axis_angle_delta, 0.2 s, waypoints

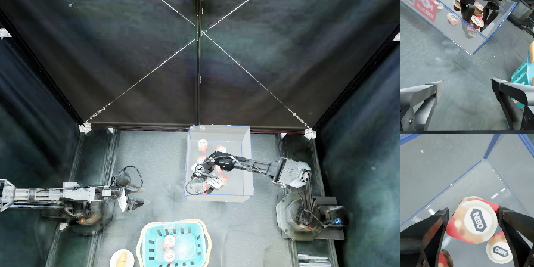R 110 -28 39, -34 25 -91, 60 80 0, 58. L 49 215 115, 15 -83 -53, -79 -42 43, 62. Camera -221 -13 1238, 46 0 -89, 3 -100 1

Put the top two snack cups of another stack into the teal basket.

right gripper: 5.1
left position: 0.0 0.0 0.0
